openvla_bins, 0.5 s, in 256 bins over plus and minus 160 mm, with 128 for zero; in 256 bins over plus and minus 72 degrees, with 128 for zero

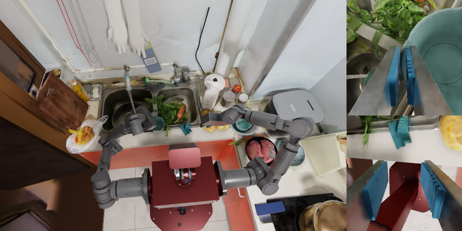R 190 60 1110, -36 31 88, 93 6 36, 33. L -131 16 1235, 25 2 97, 54 83 -15, 7. Camera 1408, -1 -47 -88

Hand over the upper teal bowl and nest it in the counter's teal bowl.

54 116 168 114 118 130 81 196 138 115 128 138 147 0
